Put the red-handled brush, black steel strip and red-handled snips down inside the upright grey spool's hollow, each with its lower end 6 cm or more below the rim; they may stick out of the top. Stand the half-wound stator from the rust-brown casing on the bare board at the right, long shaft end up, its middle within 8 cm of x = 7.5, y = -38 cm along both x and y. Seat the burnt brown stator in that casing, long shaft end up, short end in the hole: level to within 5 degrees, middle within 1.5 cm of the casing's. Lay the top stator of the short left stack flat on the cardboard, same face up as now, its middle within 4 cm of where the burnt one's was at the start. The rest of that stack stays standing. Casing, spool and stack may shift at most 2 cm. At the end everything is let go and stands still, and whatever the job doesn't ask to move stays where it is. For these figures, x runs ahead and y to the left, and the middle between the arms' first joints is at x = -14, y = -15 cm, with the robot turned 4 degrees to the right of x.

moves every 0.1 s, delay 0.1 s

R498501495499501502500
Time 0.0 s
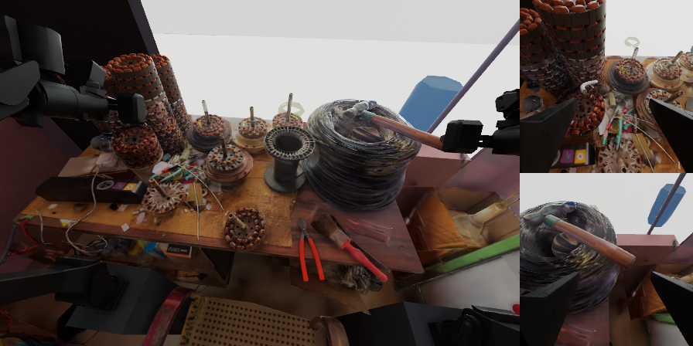C550 R617574337511564576599498488086 L417571363510562578599499488086

R496502490497503503500
R488505477494506507500
R480506467491507510500
R468511460489504511500
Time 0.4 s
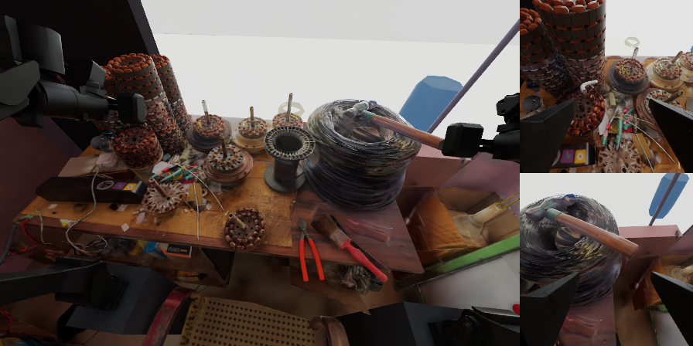C550 R612576330510571570598505481086 L417571363510562578599499488086

R458515457489500510500
R451519458489495507500
R448520461489491506500
R447522464490488504495
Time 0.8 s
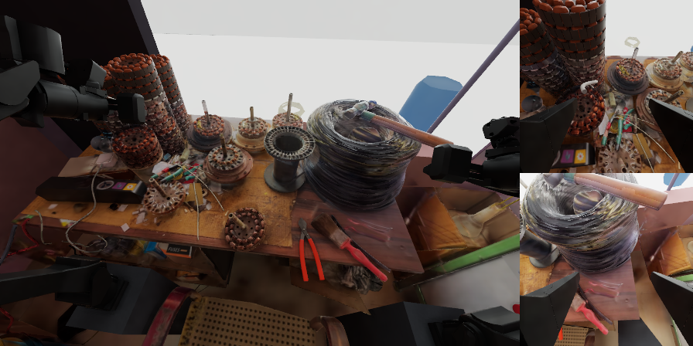C550 R590583311496582557598513488084 L417571363510562578599499488086

R446523465491486502495
R447524468492486500500
R446525469493485499500
R446527471493487498500
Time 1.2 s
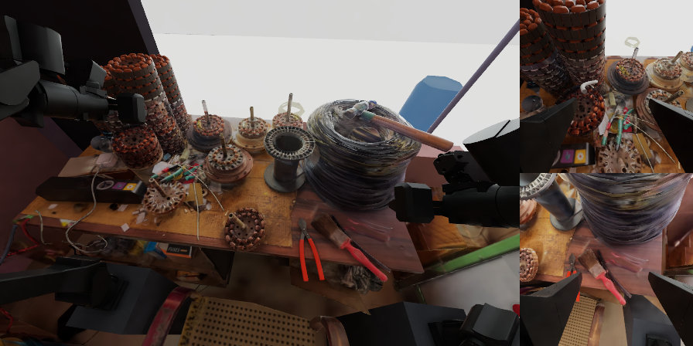C550 R569593298486588546599512507080 L417571363510562578599499488086

R446529472494488497500
R447532474495492497500
R448534475496494496500
R452540477497500495500
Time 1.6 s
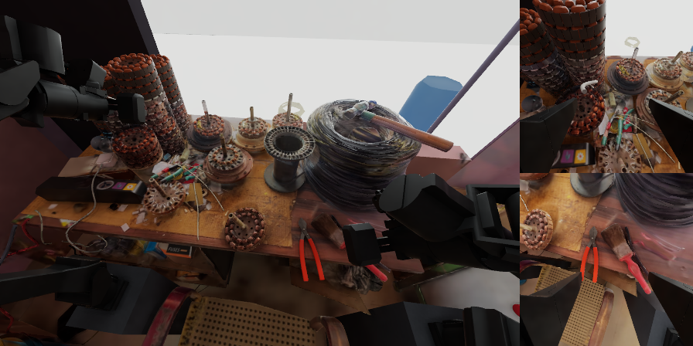C550 R550604289485591539598509517080 L417571363510562578599499488086

R455543479498503495500
R466543485500507495495
R476541491501510495495
R488530495501509497500
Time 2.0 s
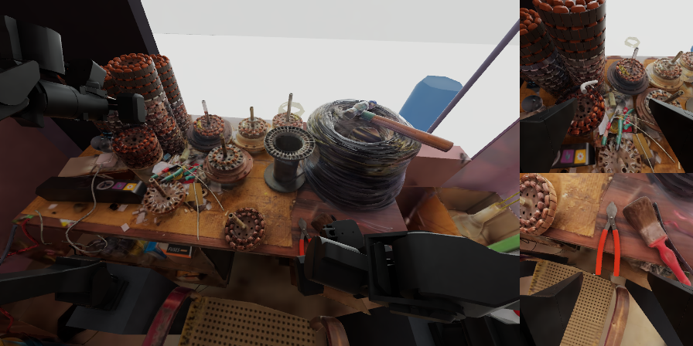C550 R536621283496592539600500509071 L417571363510562578599499488086

R494519498501506498500
R498508500501503499500
R499503500
hold
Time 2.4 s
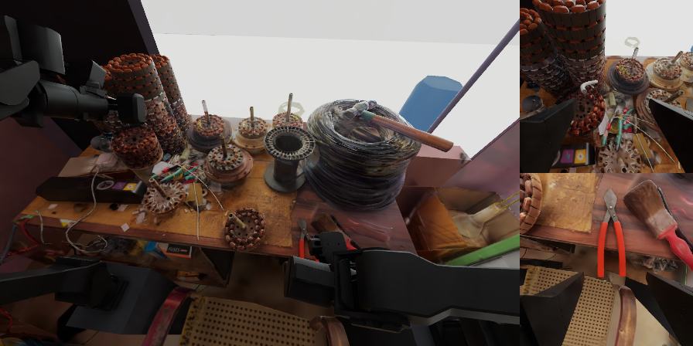C550 R535626282500592540600498504075 L417571363510562578599499488086

hold
hold
R500506502
R500513502
R500525503500499500500
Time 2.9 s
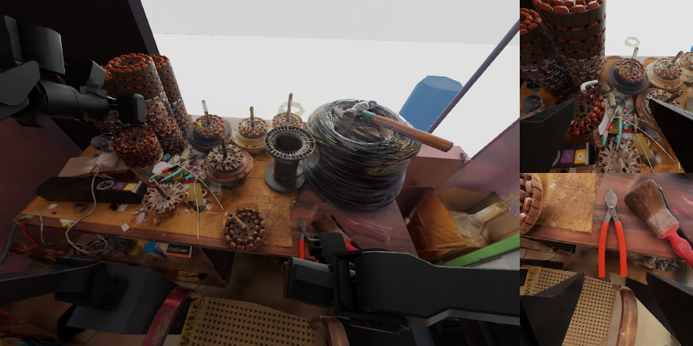C550 R535628282500592540600499503075 L417571363510562578599499488086

R499532504500498501500
R500532504
R500529502
R500520501
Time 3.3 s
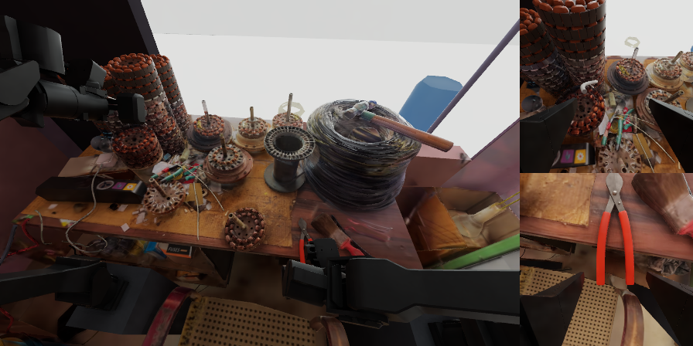C550 R535641284498591540600500505075 L417571363510562578599499488086

R500512501
R500505500500500499460
R501502500500500499460
R500500500500500500460
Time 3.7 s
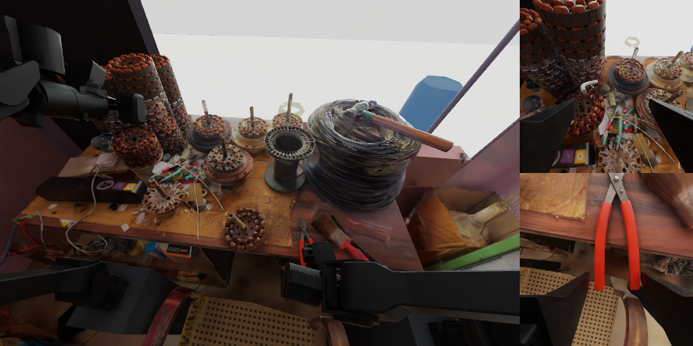C550 R535643284499592540600499505048 L417571363510562578599499488086

R500500500500500500460
R501500500500500500460
R500500500500500500460
hold
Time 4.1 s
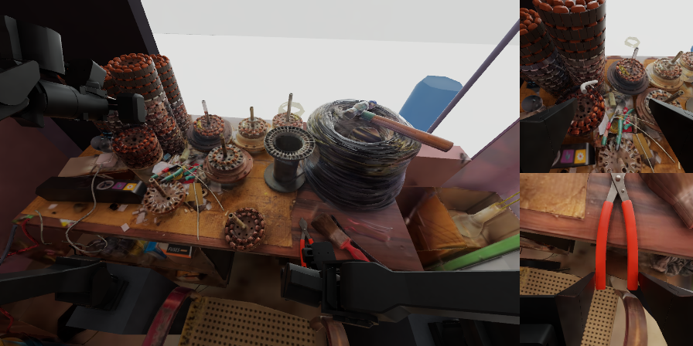C550 R535643284499592540600499505048 L417571363510562578599499488086

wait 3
R500493498
R501487495
R501473495501491499490
R501463496502483497490
R500457502506470494490
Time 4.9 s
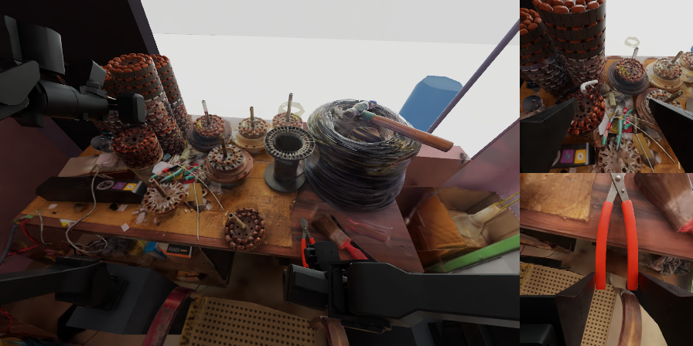C550 R535634282496591541599498516048 L417571363510562578599499488086

R501457508508461492490
R502453515511458490490
R503449520513458489490
R503446526516460488490
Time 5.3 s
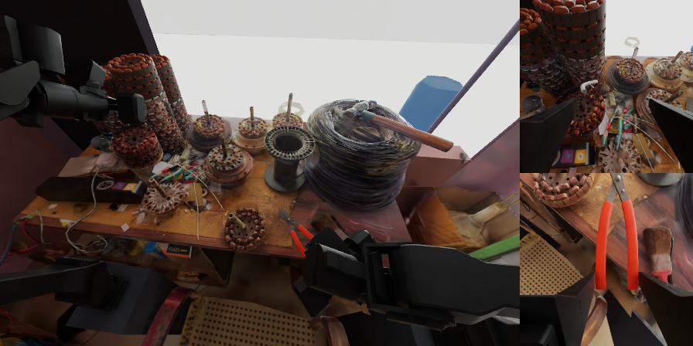C550 R535613289481587546569479569048 L417571363510562578599499488086

R503444531518461487490
R503443535521464484490
R504443538523465483490
R503445541524467481490
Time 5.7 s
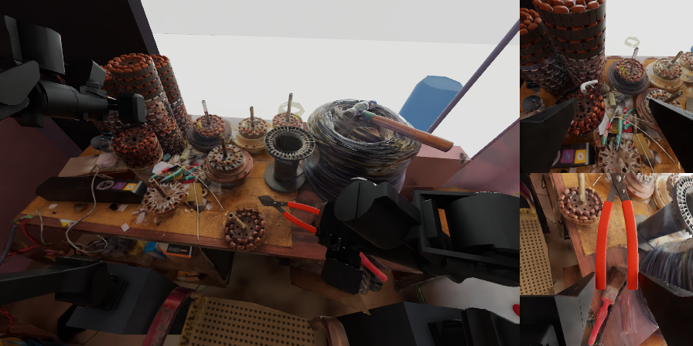C550 R536594301472579554526452584048 L417571363510562578599499488086

R502446544525469479490
R500449545526472477490
R499451546527473476490
R497456545527475474490
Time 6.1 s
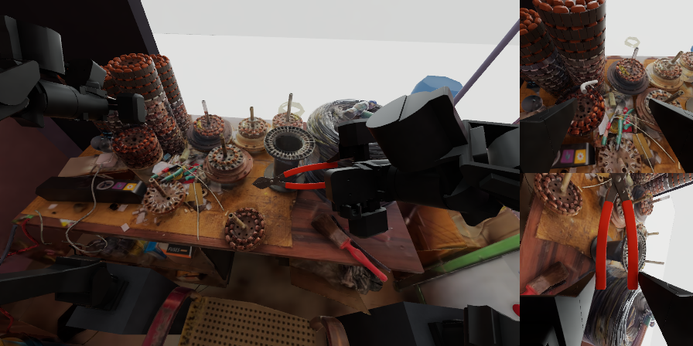C550 R536571322468566568468425557048 L417571363510562578599499488086

R496459545527477474490
R495465545527478472490
R494468544527479470490
R491474542527481469490
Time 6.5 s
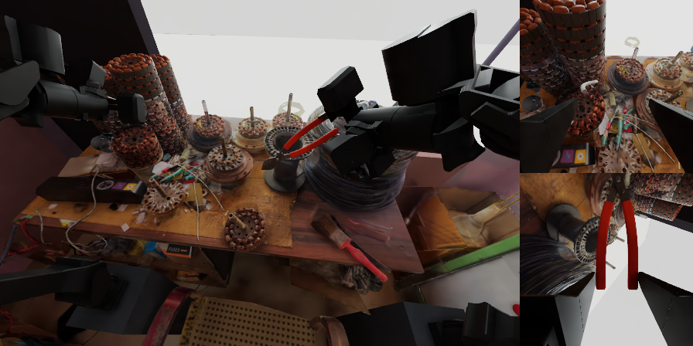C550 R534558340467552579427433513048 L417571363510562578599499488086

R489478540527482469490
R487483538527484468490
R486487537527485467490
R485493532524488470490
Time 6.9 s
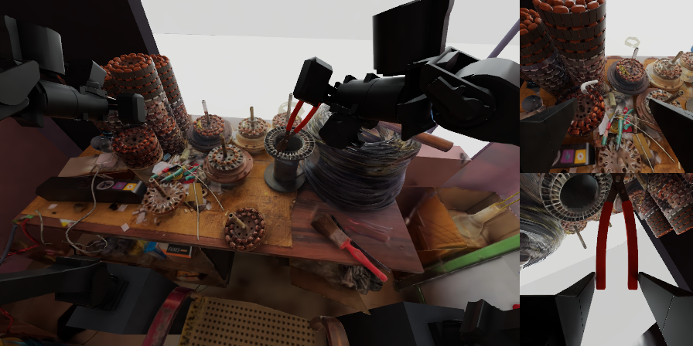C550 R529553354466538586408467478048 L417571363510562578599499488086

R486496527521490473490
R490498518514493482490
R493498511509495489490
R497499505504498496490
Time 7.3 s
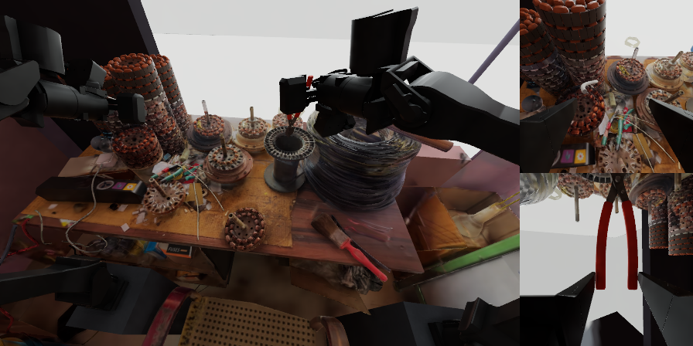C550 R524552362464529589407500462048 L417571363510562578599499488086

R499499502
hold
hold
R500505500
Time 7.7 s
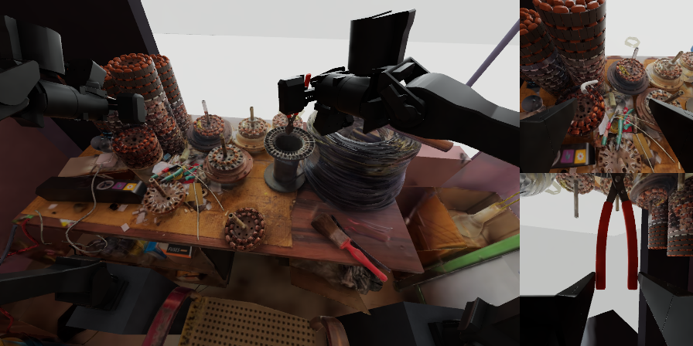C550 R524552363464528589408501462048 L417571363510562578599499488086

R500511500
R498525503498500499490
R497535506497500498490
R496541509495500498490
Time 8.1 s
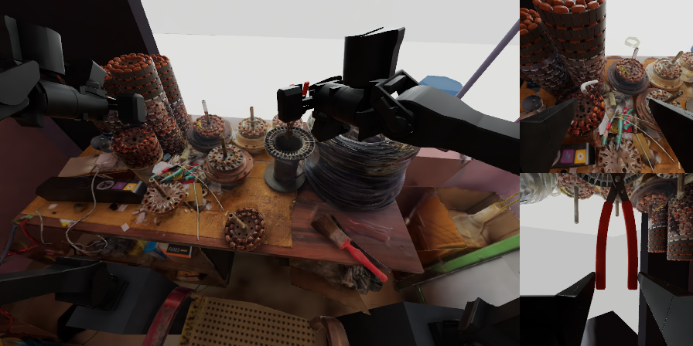C550 R524563364465531588407502462048 L417571363510562578599499488086

R495542510494500498490
R495539510493500498490
R496536510494500497490
R496532510494500497490
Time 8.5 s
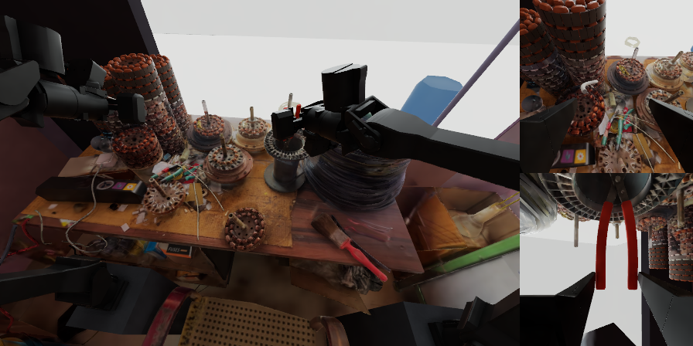C550 R522577367465539585407501462048 L417571363510562578599499488086

R496531509495500498490
R496528508495500498490
R497527508495500498490
R497521506496500499490
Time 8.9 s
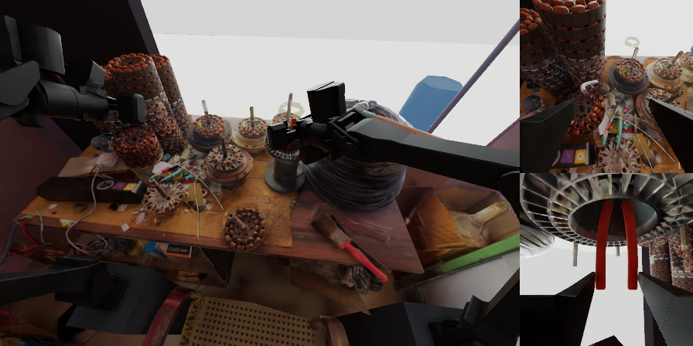C550 R521589370467547582407501462048 L417571363510562578599499488086

R498516505497500499490
R498510503499500500514
R499507501500500500513
R500503500500500500513
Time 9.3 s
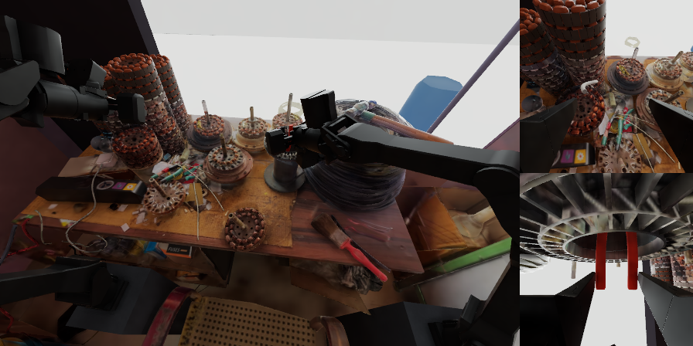C550 R521594372467548581407501462060 L417571363510562578599499488086

hold
hold
hold
hold
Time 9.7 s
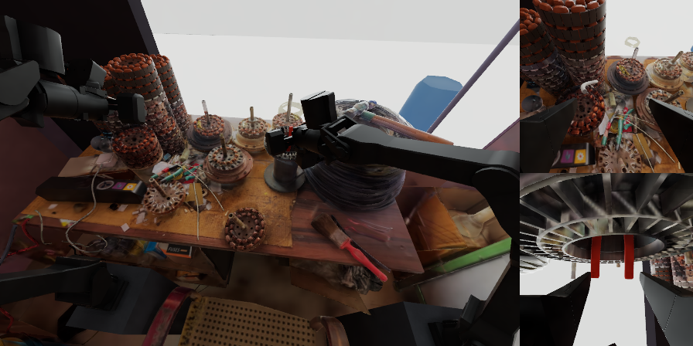C550 R521594371467549581407501462059 L417571363510562578599499488086

R502498494
R504494489
R510491480495503507500
R515489473490507513500
R520490467484512522496
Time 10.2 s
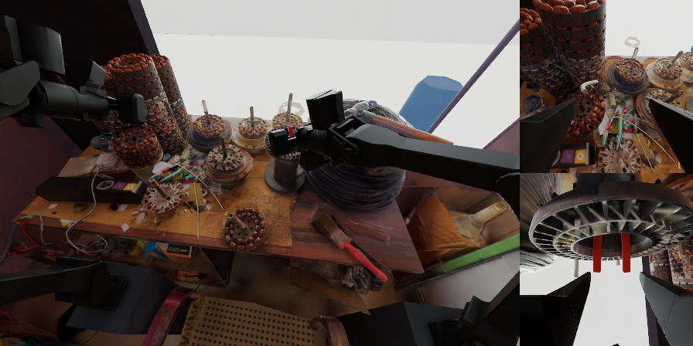C550 R524590365467550580406491467059 L417571363510562578599499488086

R523490464480515527500
R527495459478518529495
R529497456478519529500
R531502454478520527500
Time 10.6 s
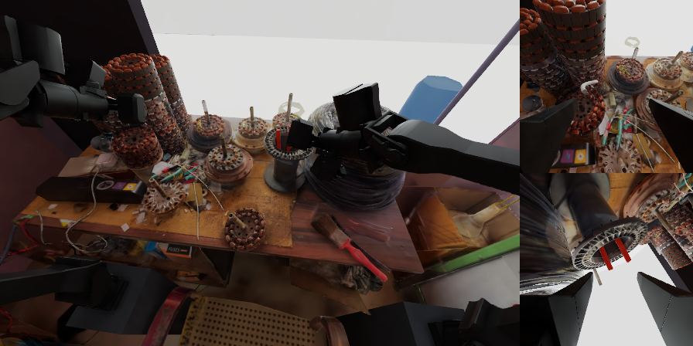C550 R535586349466559573413451499053 L417571363510562578599499488086

R532504453477520527500
R532508451477521526495
R533511450477522525495
R533515451477524524500
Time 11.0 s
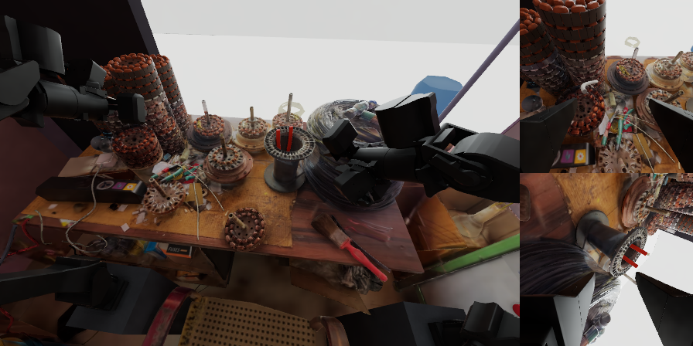C550 R547588329465567565442430541045 L417571363510562578599499488086

R533518451477525523500
R531521452477525523495
R530524454477526522495
R528527457477527521495
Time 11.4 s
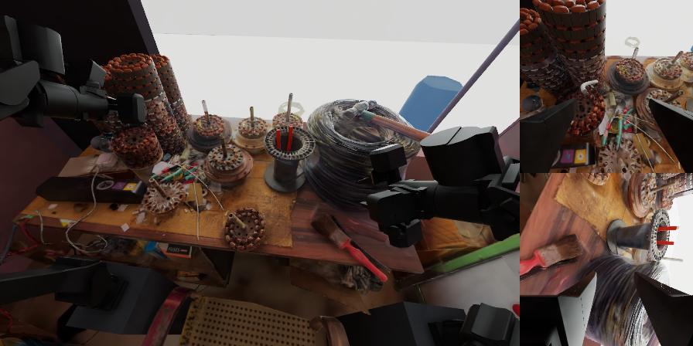C550 R560595310464575556486437576038 L417571363510562578599499488086

R527530459478528519500
R524534464478529518500
R521536468478529518500
R518539473479530517495
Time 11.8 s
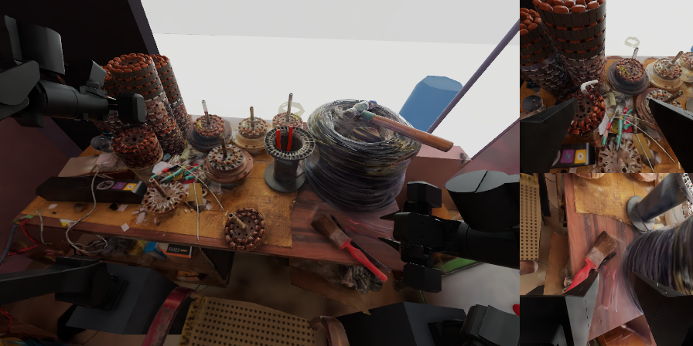C550 R570609293466582546539468586038 L417571363510562578599499488086

R515542477479531516495
R511539484482527513500
R508534489485524511500
R504523493490516507500
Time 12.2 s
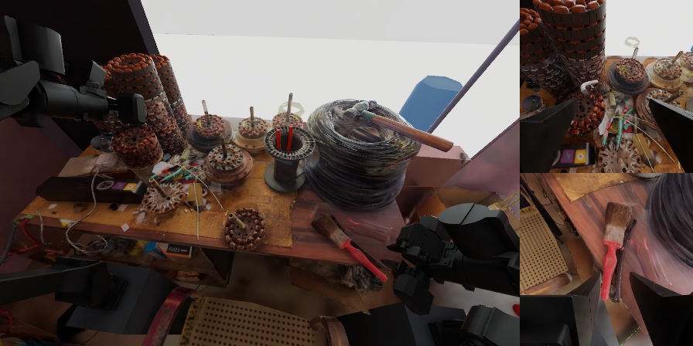C550 R574622287467586540569493572034 L417571363510562578599499488086

R502515496494510504500
R501506498497504502500
R500503499
hold
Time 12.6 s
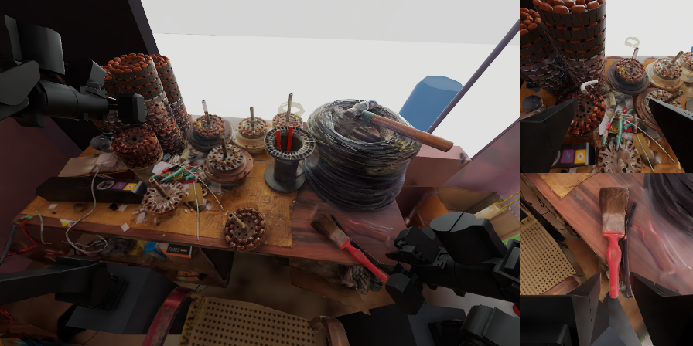C550 R575626286467587538576500565034 L417571363510562578599499488086

hold
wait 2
R500506501
R499511502
R497522503501500499500
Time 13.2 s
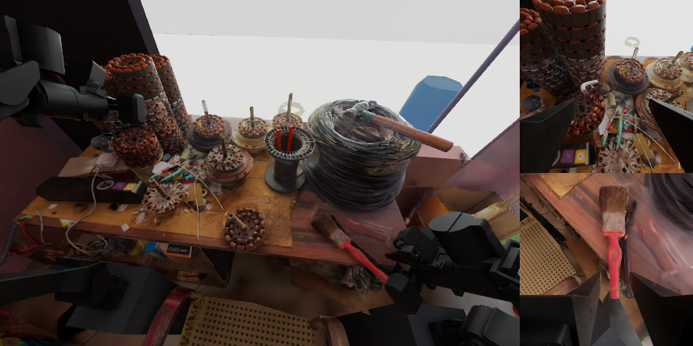C550 R575628287468587538576500565034 L417571363510562578599499488086

R495529503
R496529503
R498525502
R499517501
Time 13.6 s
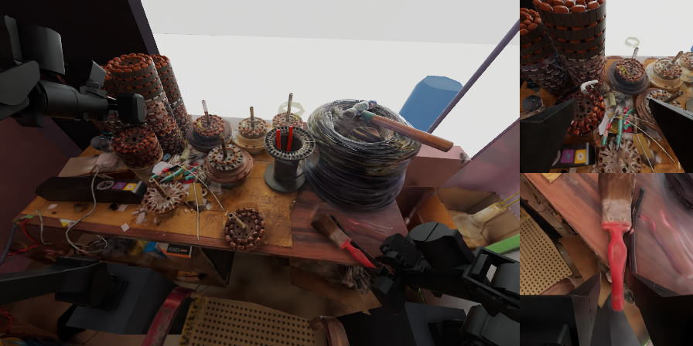C550 R573639288468587539576499565034 L417571363510562578599499488086

R500511500
R501505500500501500466
R501502500500501500466
R500500500500500500481
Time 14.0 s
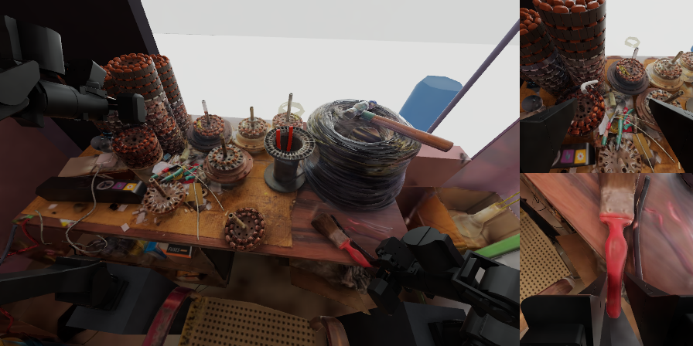C550 R573642288468587538576499565015 L417571363510562578599499488086

R500500500500500500486
R500500500500500500486
R500500500500500500486
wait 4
R502493499
R503487497
R503473496504494498490
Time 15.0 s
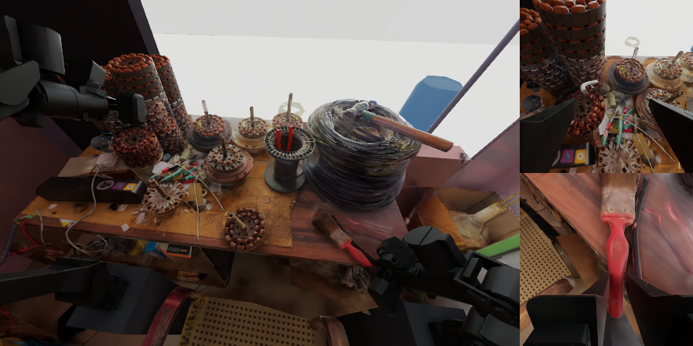C550 R574638287468587539576499565015 L417571363510562578599499488086

R503463496508488495490
R499454502516477490490
R495452507521470486490
R491447515524467484490
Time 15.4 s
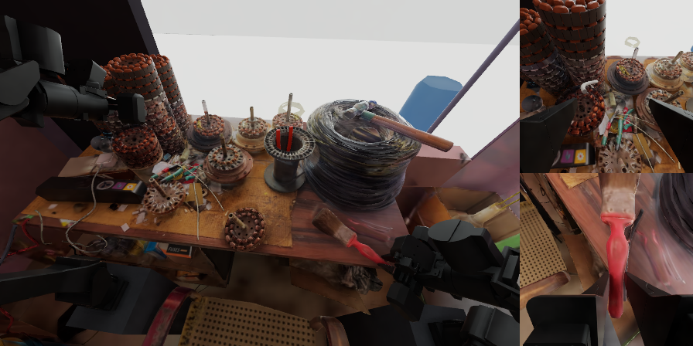C550 R573623288466583545553478582015 L417571363510562578599499488086

R488444519524468483490
R484441524525470482490
R482441527526470480490
R480442531525473480490
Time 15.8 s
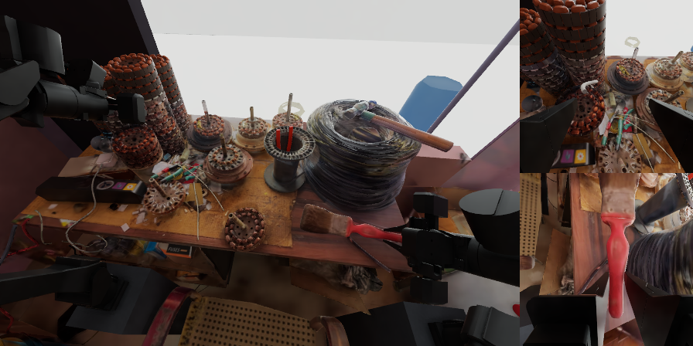C550 R567597299463573557499439579015 L417571363510562578599499488086

R478442533525475480490
R476445535524477479490
R476445537524478478490
R474449538524479477490
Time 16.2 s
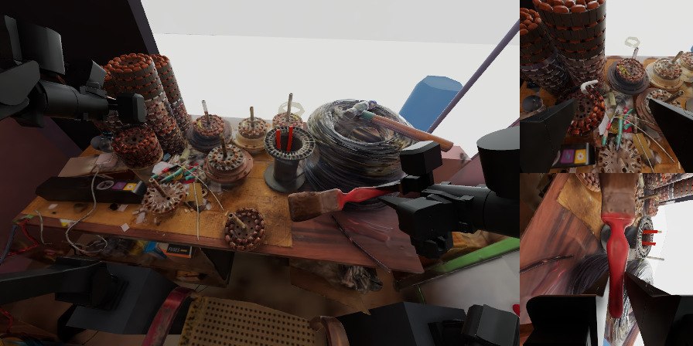C550 R557576313462564566456424548015 L417571363510562578599499488086

R473449540524480477490
R472453542524482475490
R471454544525482474490
R469460546526483472490
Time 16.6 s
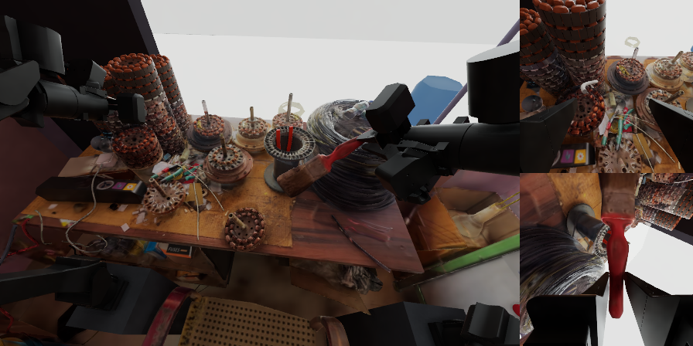C550 R547560329463555575427433513015 L417571363510562578599499488086

R468462547527484471490
R467472546526485469490
R468477546526487469490
R473487539522490473490
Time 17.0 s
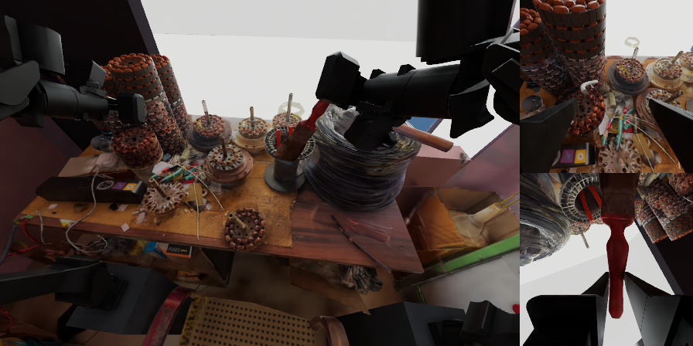C550 R533548348464542583408471475015 L417571363510562578599499488086

R478493532518492477490
R485497520512495484490
R490499513507497490490
R497499506503499496490
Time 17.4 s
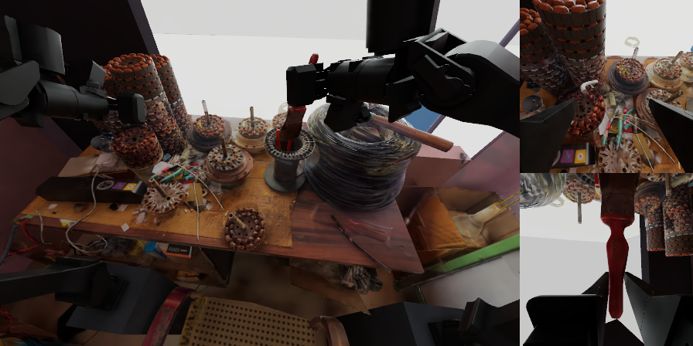C550 R527547358466536587407500463015 L417571363510562578599499488086

R499498501
hold
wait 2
R500506501501500499490
R500513501
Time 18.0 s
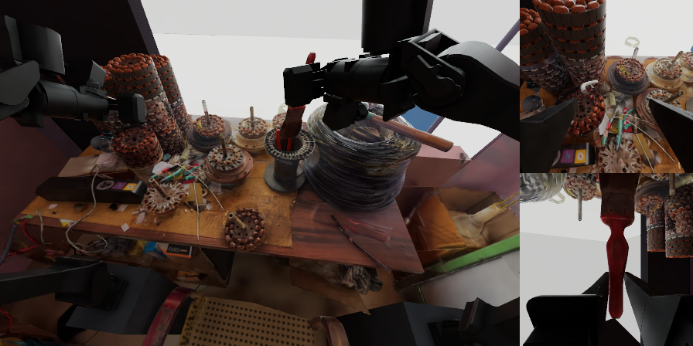C550 R526548358466535587407501463015 L417571363510562578599499488086

R498527505499501497490
R497536508498501496490
R495541511495500496490
R493543513493500496490
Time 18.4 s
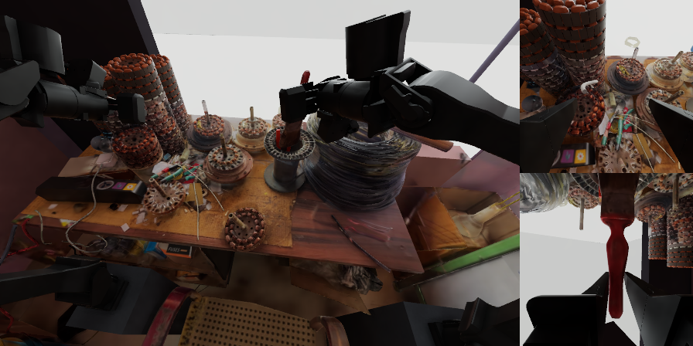C550 R525561361468539587407505464015 L417571363510562578599499488086

R494539514493500497490
R494537513493500497490
R494534512493499497490
R495530511494500498490
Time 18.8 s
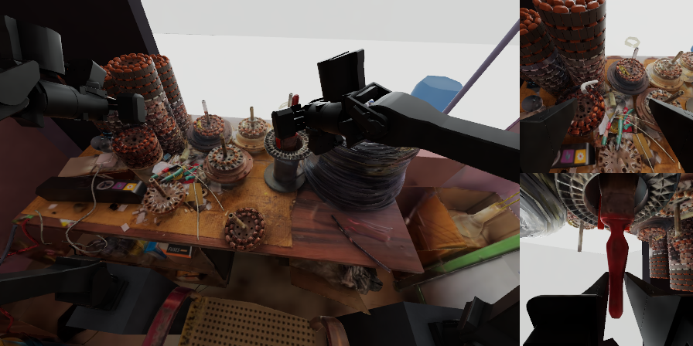C550 R523578366470550581407505463015 L417571363510562578599499488086

R495529510494500498490
R495528510494500498490
R496521508496499498490
R498517507497499499490
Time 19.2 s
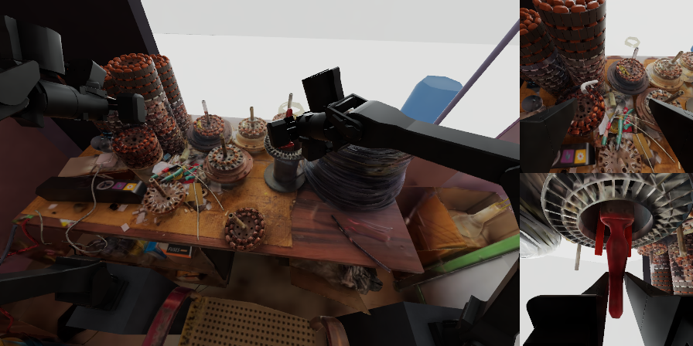C550 R522587369471556578408505462015 L417571363510562578599499488086

R499511504498500499522
R499507501500500500522
R499502500500500500520
hold
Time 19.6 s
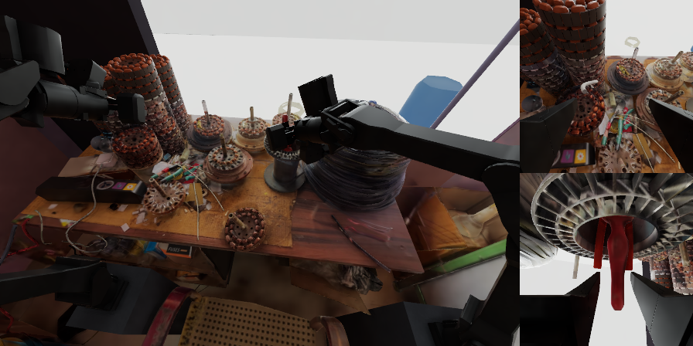C550 R522590370471557577408505462038 L417571363510562578599499488086

hold
hold
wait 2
R502497495
R504494490
